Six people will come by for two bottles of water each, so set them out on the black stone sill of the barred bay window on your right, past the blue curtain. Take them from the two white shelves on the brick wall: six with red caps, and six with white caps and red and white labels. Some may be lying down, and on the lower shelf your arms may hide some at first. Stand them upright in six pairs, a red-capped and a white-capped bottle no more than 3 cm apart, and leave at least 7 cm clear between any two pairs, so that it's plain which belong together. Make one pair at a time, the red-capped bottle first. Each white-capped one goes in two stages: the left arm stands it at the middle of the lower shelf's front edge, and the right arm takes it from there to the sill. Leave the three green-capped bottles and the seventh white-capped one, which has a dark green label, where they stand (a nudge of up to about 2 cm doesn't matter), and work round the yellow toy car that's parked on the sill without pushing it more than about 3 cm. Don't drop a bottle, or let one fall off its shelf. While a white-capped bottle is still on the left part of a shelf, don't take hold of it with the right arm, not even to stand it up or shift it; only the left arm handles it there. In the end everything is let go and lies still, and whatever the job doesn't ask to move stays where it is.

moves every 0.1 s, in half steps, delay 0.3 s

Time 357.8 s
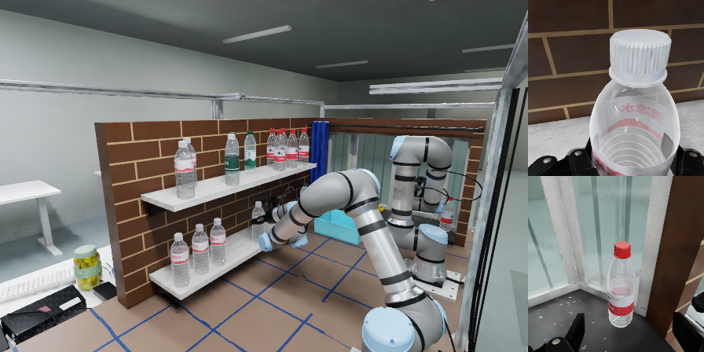C513 R754624649585542533536500407087 L487631589442542570577500564065

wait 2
L500502497
L500506497
L500510497
L500512497
L500512497
L498510499
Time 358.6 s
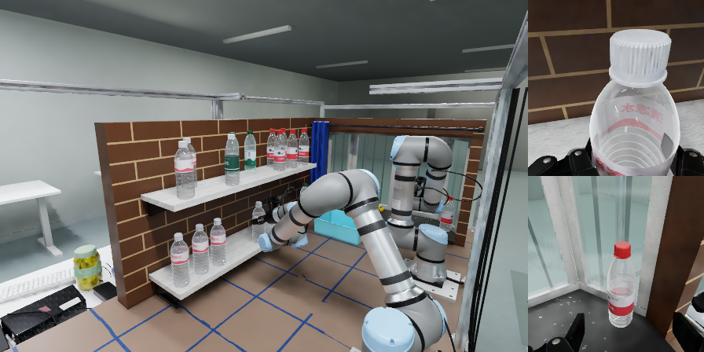C513 R754624649585542533536500407087 L487631589443542570577500563065

L498506499498498499524
L498504499498498499524
L498504499498498499524
L498502499500500500524
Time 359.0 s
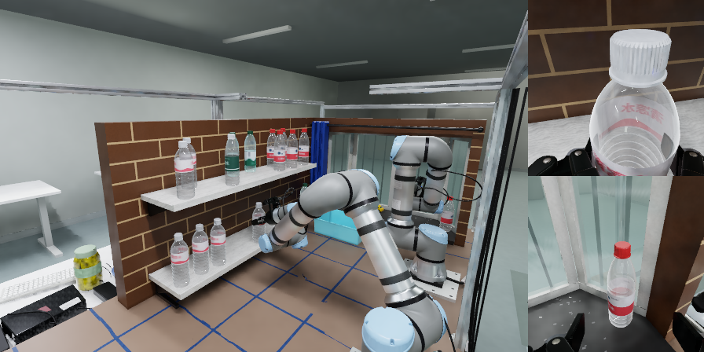C513 R754624649585542533536500407087 L487632589443542570577500563065

L524476471500500500522
L550450442500500500507
L573426414
L588408396
